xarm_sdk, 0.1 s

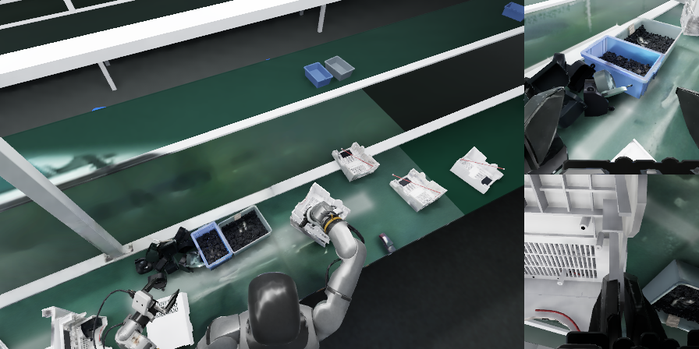R 374 -160 140, 31 17 -93, -72 68 -12, 3. L 163 342 167, 84 -48 -25, -49 -87 2, 82. Camera -104 32 1154, 57 -3 -82, -8 -100 -2
right.set_servo_cartesian([374.3, -159.9, 140.4, -172.5, 19.5, -130.8])
right.set_gripper_position(31)
left.set_servo_cartesian([162.9, 341.8, 166.7, 174.5, -75.3, -24.3])
left.set_gripper_position(850)

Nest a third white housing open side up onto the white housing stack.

right.set_servo_cartesian([365.9, -160.5, 135.8, -173.4, 16.5, -132.5])
right.set_gripper_position(0)
left.set_servo_cartesian([162.9, 341.7, 166.8, 174.5, -75.3, -24.4])
